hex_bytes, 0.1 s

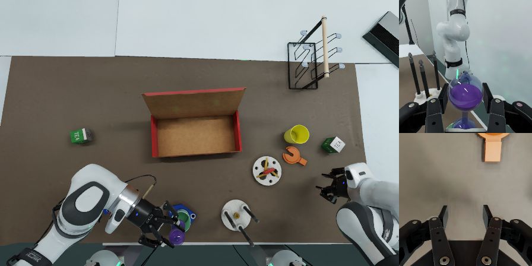R 526 834 -78, -9 99 6, 52 -1 85, 55. L -54 664 -228, 79 17 -58, -59 -4 -81, 53. Camera 882, 2 99 15, 100 -2 0

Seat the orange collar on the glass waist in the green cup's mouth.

89F8497CB8008008006117A27F880B8037FA7F5DD0
